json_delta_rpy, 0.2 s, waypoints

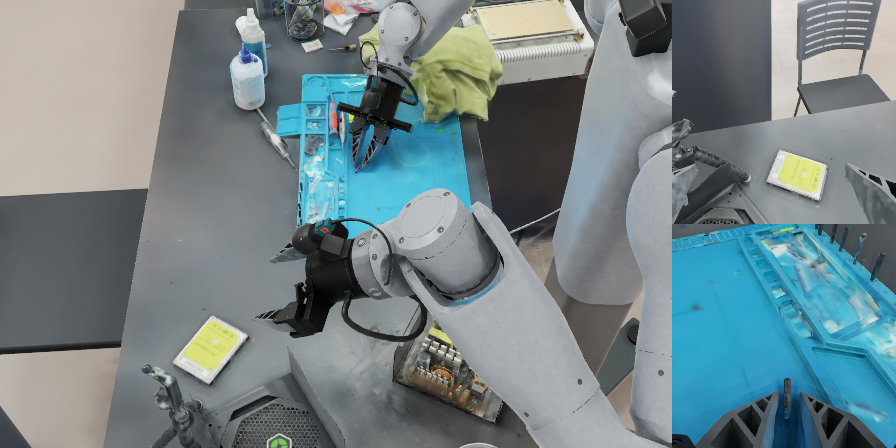R 356 -264 10, 31 70 -64, 92 -40 1, 11. L 451 190 262, 79 -14 -59, -16 -99 2, 83. Camera 335 726 1056, 4 -63 -78, -100 -5 -1

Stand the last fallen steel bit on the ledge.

{"right": {"grip": 0.00}}
